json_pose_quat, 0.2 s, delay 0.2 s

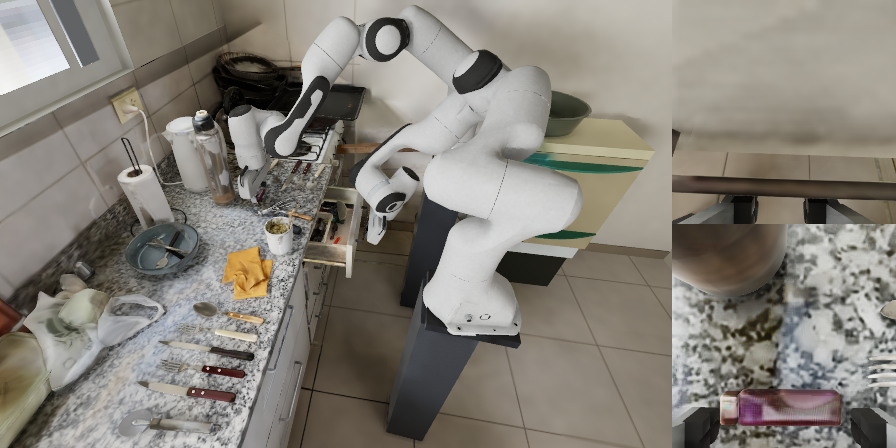R 637 4 27, -3 -1 -100, 6 -100 0, 77. L 257 -40 -122, 41 5 -91, 9 -100 -1, 26. Camera 169 837 694, 17 -73 -67, -97 -23 0
{"right": {"position": [0.637, 0.004, 0.027], "rotation": [0.002, 0.999, 0.029, -0.017], "gripper": 0.077}, "left": {"position": [0.257, -0.040, -0.122], "rotation": [0.016, -0.976, -0.045, -0.211], "gripper": 0.026}}

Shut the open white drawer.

{"right": {"position": [0.638, 0.003, 0.027], "gripper": 0.078}, "left": {"position": [0.347, -0.037, -0.128], "rotation": [0.011, -0.955, -0.028, -0.294]}}
